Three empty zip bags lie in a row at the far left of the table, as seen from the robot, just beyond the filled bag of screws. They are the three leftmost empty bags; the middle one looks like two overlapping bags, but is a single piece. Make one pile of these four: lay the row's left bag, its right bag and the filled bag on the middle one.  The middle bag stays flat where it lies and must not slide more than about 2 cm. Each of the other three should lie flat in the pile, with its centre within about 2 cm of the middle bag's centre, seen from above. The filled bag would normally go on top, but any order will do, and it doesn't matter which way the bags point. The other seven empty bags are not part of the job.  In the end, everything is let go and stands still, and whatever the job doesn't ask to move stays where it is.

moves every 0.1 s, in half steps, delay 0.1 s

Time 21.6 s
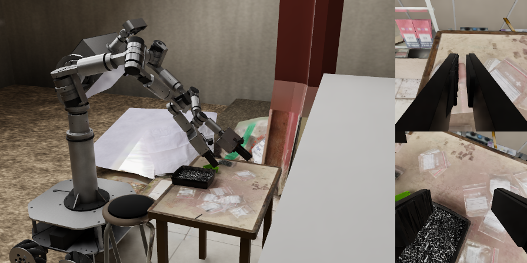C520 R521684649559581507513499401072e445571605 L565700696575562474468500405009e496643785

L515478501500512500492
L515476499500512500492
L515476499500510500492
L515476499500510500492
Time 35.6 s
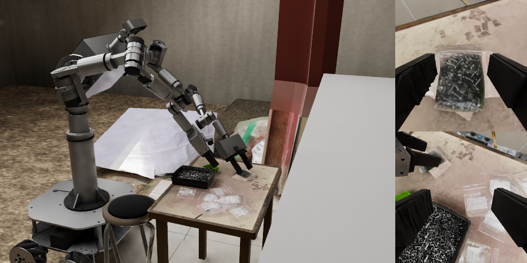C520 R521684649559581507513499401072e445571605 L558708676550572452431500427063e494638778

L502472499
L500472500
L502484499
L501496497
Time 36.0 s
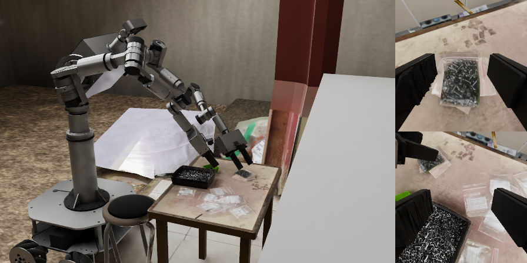C520 R521684649559581507513499401072e445571605 L558701676550572452431500427063e497636780

hold
hold
hold
hold
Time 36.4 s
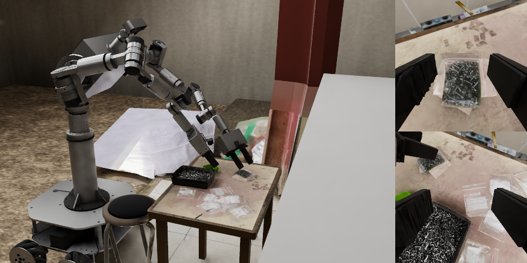C520 R521684649559581507513499401072e445571605 L559701676551572452432500427063e497636780

hold
L499500504e504502505
L495502517501500504500e511504517
L488500532503498508500e520506531
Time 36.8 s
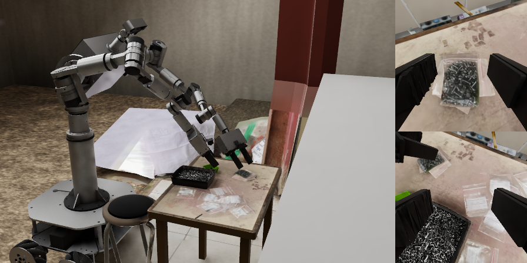C520 R521684649559581507513499401072e445571605 L558701677550572452431499427063e498636781

L485496548505498509500e527508546
L484488557505500509500e531508557
L484478567503500509500e533508567
L483466576505500509500e531506574
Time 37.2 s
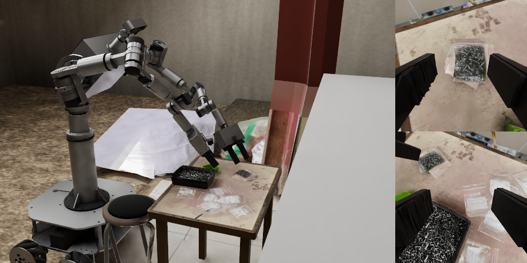C520 R521684649559581507513499401072e445571605 L555699686546576455432498427063e502638789

L486460579504500505500e528504573
L487452581503500503500e525502574
L490454578504500501500e520498567
L490456565e514498557
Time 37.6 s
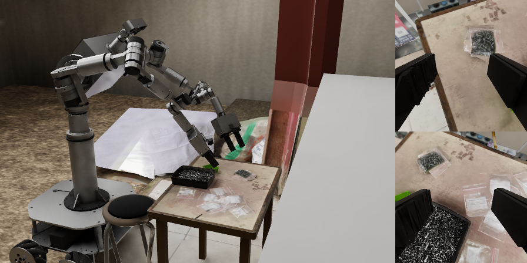C520 R521684649559581507513499401072e445571605 L551690705543580458432498427063e509639806

L490464550502502499500e509498543
L496480531e504498524
L500492511e502500510
hold
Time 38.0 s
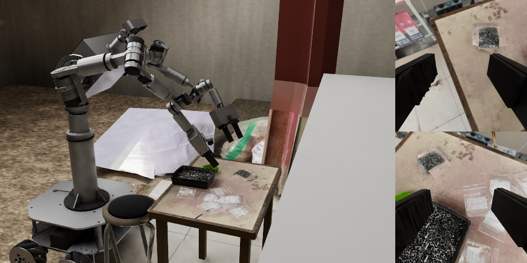C520 R521684649559581507513499401072e445571605 L550683714543581459432499427063e511638814

hold
hold
hold
hold
